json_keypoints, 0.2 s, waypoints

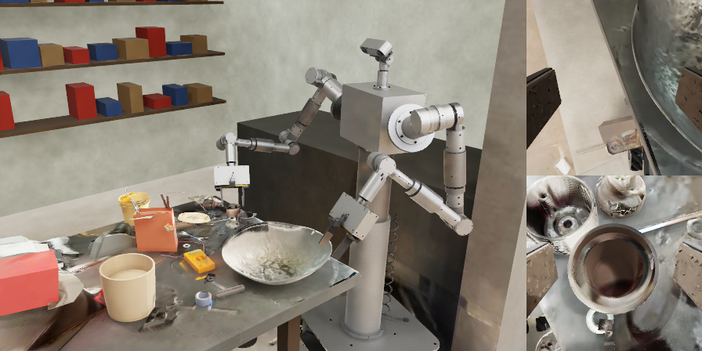R 487 -225 58, 15 59 -79, 97 -25 0, 78. L 377 438 167, 58 -1 -82, 0 -100 1, 78. Camera 1018 1616 884, -32 -88 -34, -94 34 0
{"right": {"points": [469.3, -295.6, 153.3, 440.0, -212.6, 58.1, 534.8, -237.4, 57.9]}, "left": {"points": [307.4, 438.7, 264.8, 376.5, 388.7, 167.2, 376.6, 486.7, 166.3]}}

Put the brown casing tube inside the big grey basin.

{"right": {"points": [468.2, -295.6, 139.1, 440.1, -212.6, 43.6, 534.8, -237.4, 44.4]}, "left": {"points": [306.3, 441.1, 262.9, 375.4, 391.3, 165.2, 375.3, 489.2, 164.3]}}
